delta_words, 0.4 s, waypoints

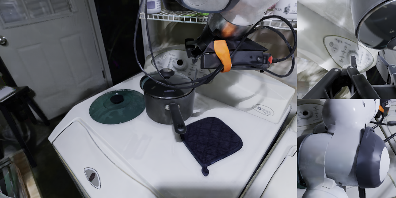R 141 216 505, -9 74 67, -100 -9 -3, 39. Camera 439, -5 56 82, 100 8 0

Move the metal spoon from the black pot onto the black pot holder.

R down 66 away 38 tipaway 0 open 1
